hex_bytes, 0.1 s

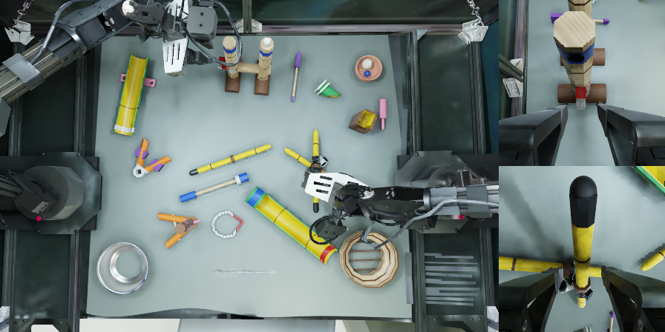R 166 812 40, -28 92 27, -93 -33 18, 40. L -87 713 304, 58 82 -2, -8 3 -100, 26. Camera 854, 0 100 7, 100 0 0

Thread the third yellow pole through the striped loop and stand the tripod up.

8008027FA80080080052A80080080080080080091C
